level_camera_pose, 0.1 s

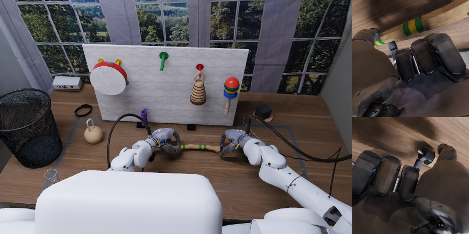R 198 927 719, -26 96 3, -23 -3 -97, 39, tips -48 -144 228, -43 -191 227, -17 -149 123, 4 -150 118, 19 -160 112. L 15 931 736, 43 90 6, -13 0 99, 14, tips -65 148 221, -66 173 222, -34 144 125, -13 145 122, 3 152 114. Camera 954, 0 71 71, 100 0 0
R550732430474596503477497403039t500500500i500500500m500500500r500500500l500500500 L504733434543590506487500599014t500500500i500500500m500500500r500500500l500500500

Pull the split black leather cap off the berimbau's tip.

R550732430475597503477497403000t506490497i502507498 L504733434544590506487500599000
